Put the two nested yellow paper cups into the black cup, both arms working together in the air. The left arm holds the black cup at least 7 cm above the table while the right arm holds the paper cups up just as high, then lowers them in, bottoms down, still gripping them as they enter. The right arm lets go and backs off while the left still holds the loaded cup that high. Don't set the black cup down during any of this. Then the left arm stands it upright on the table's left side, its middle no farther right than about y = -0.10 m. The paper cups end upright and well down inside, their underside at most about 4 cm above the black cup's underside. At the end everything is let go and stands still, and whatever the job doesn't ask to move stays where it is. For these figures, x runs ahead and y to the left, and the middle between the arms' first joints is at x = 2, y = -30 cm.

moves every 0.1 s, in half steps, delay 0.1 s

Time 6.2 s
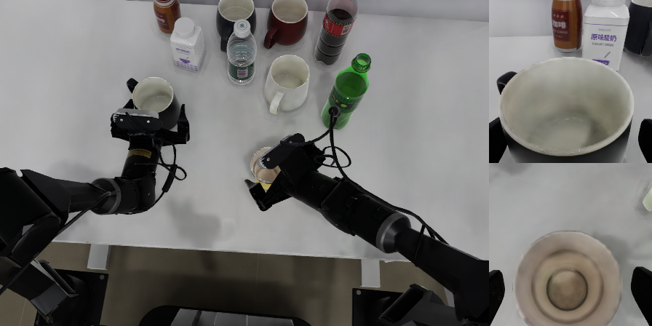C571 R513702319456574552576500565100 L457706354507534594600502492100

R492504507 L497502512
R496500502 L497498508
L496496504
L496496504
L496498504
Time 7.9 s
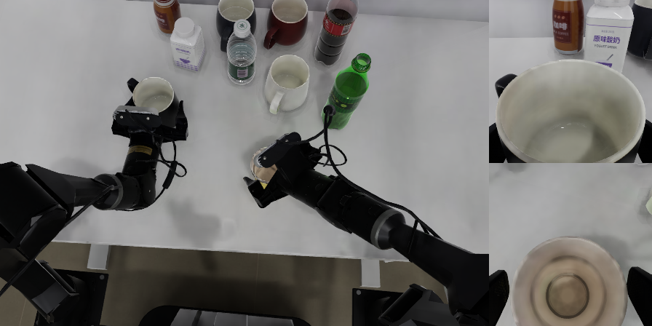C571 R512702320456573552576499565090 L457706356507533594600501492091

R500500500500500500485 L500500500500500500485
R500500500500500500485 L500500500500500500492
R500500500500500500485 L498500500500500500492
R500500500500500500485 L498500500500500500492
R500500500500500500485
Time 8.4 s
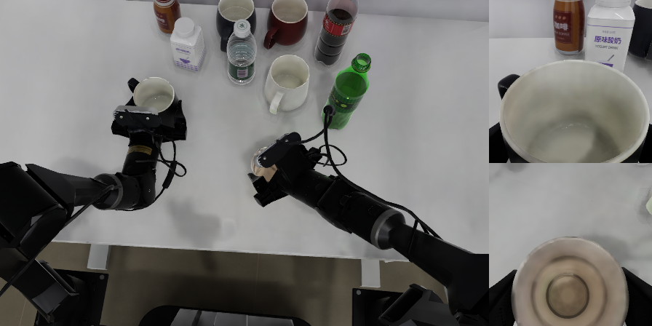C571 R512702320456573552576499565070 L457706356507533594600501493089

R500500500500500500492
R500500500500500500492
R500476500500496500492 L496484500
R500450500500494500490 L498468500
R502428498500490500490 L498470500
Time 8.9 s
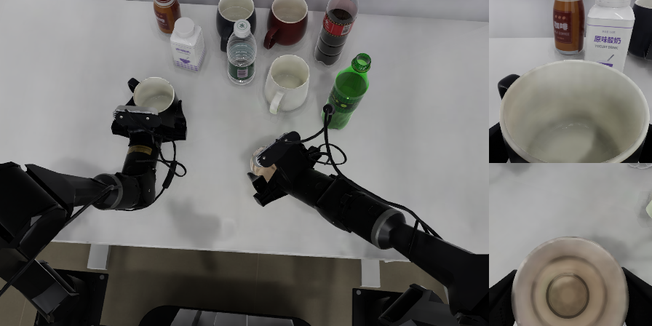C571 R511700320455573552575499567070 L457706356507534594600501492089

R504418496498492500490 L498472502
R508444495496494498490 L498472506506498498490
R508444493496494498485 L500472506508498497490
R508438493496494498485 L500472506508498497490
R508450493496494498492 L499472508508498497490
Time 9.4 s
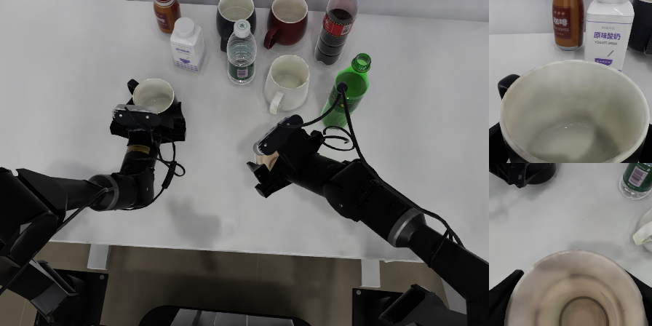C571 R510686320452572550570498571067 L457706355507536593600502492089

R502444498496494498492 L499472508508498497490
R496436500496494498492 L501472508508498495490
R498450498496496500490 L501472508508498495490
R494446500496494500490 L506446504508514495490
R490440503494492498490 L514418499508532495490
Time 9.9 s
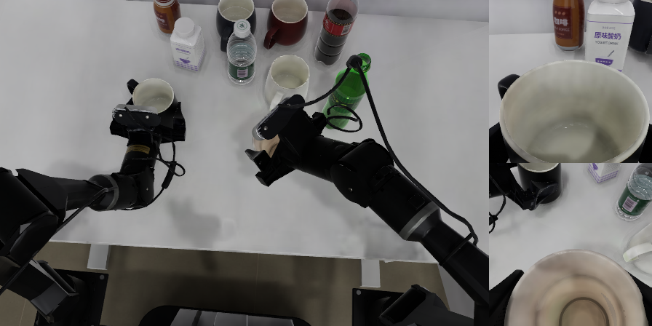C571 R509672321450572548567498574067 L457706355508537593600502491089

R482428505494490498490 L531402488508544497490
R478430508494490498490 L546404475508550499490
R476442508494490498490 L558420464508550499490
R476448506494490498490 L565430457506550498490
R484470501494492496490 L546444471506534498490
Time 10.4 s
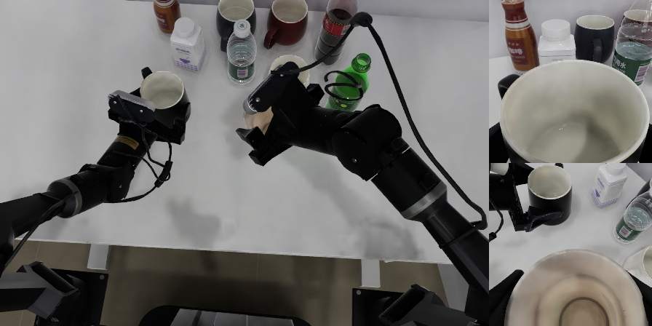C571 R504656324447571545563498578067 L465693350536537586592500461089

R482478501494490496490 L550446470508532495490
R476478504494490498490 L558440470510536493490
R480486501494492498490 L547442479509528491490
R476492502494490498490 L554440474509532491490
R472498504494488498490 L560442468509536491490
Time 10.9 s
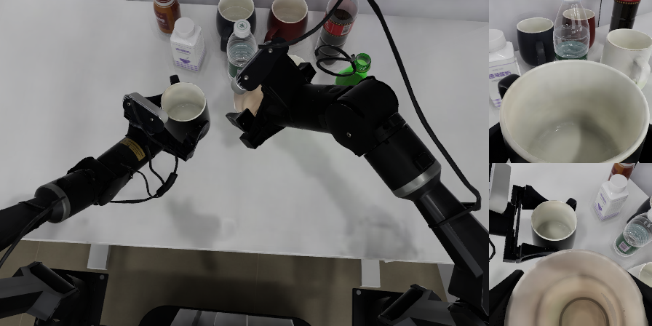C571 R500650327445572543560498580067 L475689342556539573580500439089

R476502502494490498490 L550446474509530491490
R476506500494490498490 L552448472509530491490
R476506500496490498490 L552448472509530489490
R476506502496490498490 L554448472509530489490
R482508497496492500490 L543452481509522489490
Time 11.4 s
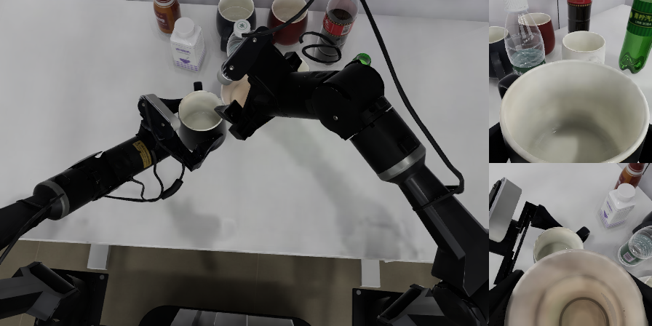C571 R496649330444572540556498583067 L484686336570539560565500424089

R486508497496494500490 L539456483507520489490
R486506497496494500490 L537462483505518490490
R484504497496494500490 L537462483505518490490
R486504497496494500490 L535462483505516490490
R488504495496494498490 L531462486505514490490
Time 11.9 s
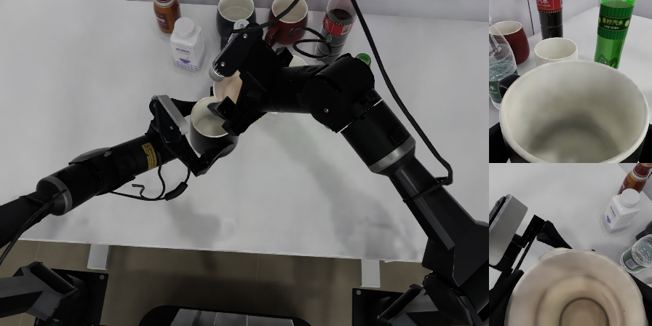C571 R493649331443572538554498584067 L489685332576538552556500417089

R490506495496494498490 L529462486505514490490
R490506495496494498490 L529464488505514490490
R490506495496494498490 L529464488505514490490
R491506493494496500490 L525464490505512490490
R493506490494496500490 L520464493505508490490
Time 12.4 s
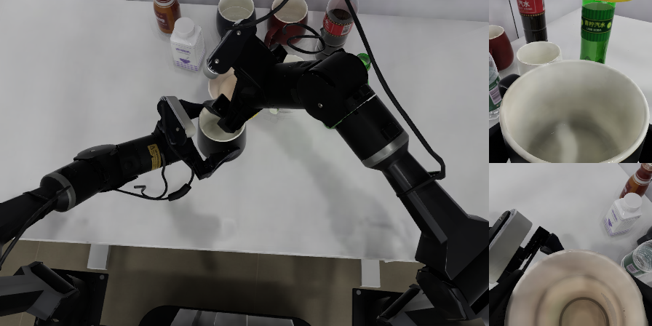C571 R491649332442573538552498585067 L493684330581538545549500413089

R497506490496496500490 L514466495505504490490
R497506492 L512466497505504490490
R497506492 L512466497505502490490
R497506492 L512466499505502490490
R497506492 L510468499505502490490
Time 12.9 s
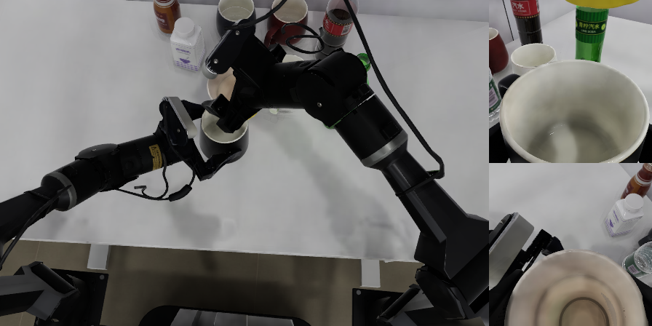C571 R491649332442572537552498585067 L494684330581537544548500412089

R497504492 L510468499505502492490
R500506494 L510468499505502492490
R500506494 L510468499505502490490
R500506496 L510468499505502492490
R502506496 L510468499505502492490
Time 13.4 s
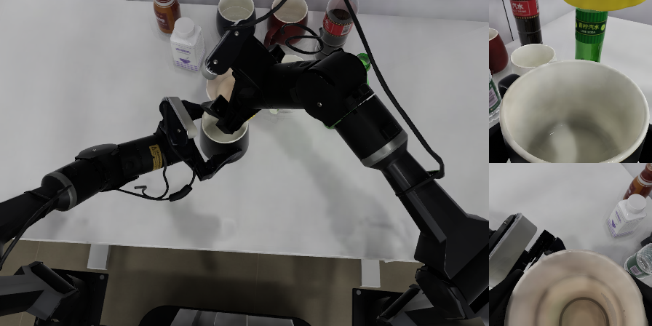C571 R491649331441572536551499586067 L494684330581537544548500412089

R502506496 L510468499503502490490
R502506496 L510468499505502492490
R502506496 L510468499505502492490
R502506496 L510468499505502492490
R502504496 L510468499505502492490
R502504498 L510468499505502492490
L508468499505502492490
L508470501505502492490
L506476500503500492490
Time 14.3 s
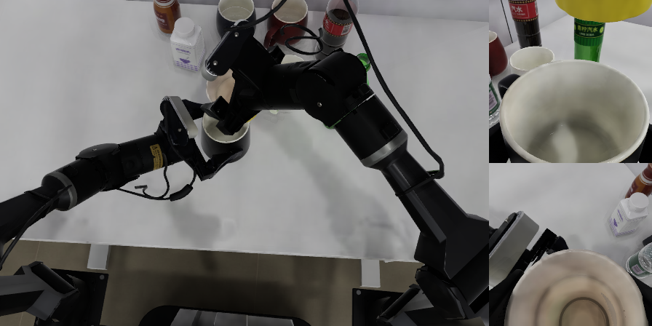C571 R491650331441573535551499586067 L494683330582536544548500412089

L504478500504500494490
L502480500502500494490
L502482500
L502482500
L502482500504502496490
L502482500
L502482500
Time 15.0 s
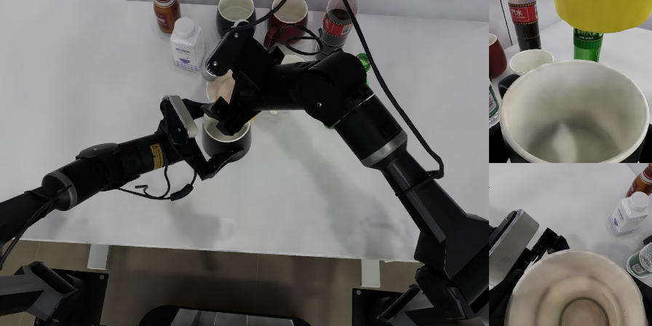C571 R491650331441573535551499586067 L495683330582536544547499412089

L502482502
L502482502
L500484502
L500486500
L500488500
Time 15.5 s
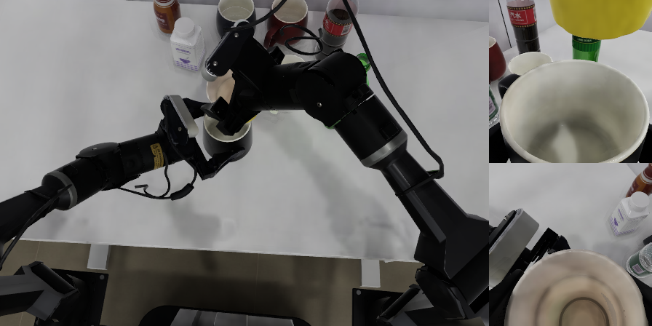C571 R491650331441573535551499586067 L495682329583535544547500412089

L498486502
L498488500
L500488500
L500488500
L498488502
L498488502
L498488502
L500488502
R494500496499486508490 L500488500
R490498495499474518490 L500488500
R485502493500464526490 L500490502
R483504493500462528490 L498490502
R488514497502460530490 L500492502
R492524499502460532490 L500492500
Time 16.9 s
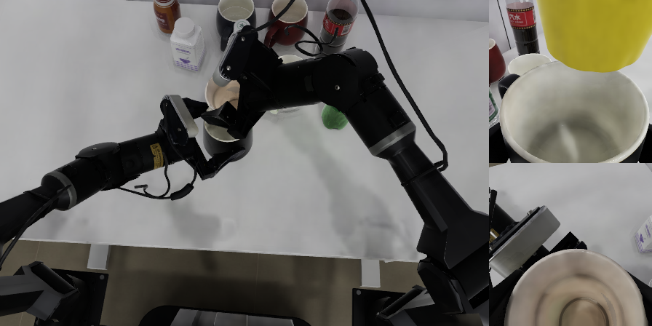C571 R489651328427565520531507595067 L495681329583534544547500412089

R496542500500474522490 L500492500
R494546498499486512490 L498492502
R494542500 L498492502
R496532506 L498492502
R497526510 L500492500
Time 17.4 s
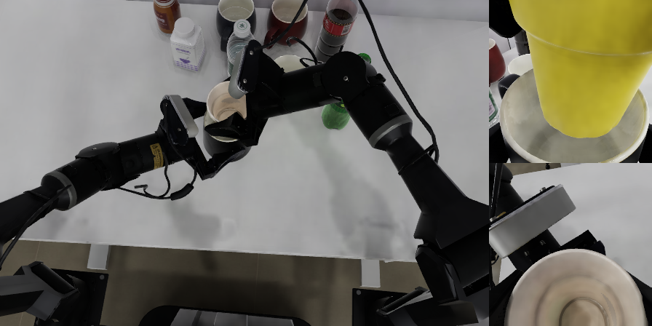C571 R488660327418556507515511598067 L495681329583534544547500411089

R497522510 L500492500
R497520510 L500492500
R497518508 L498492502
R497518508 L498492502
R495518508 L498492502
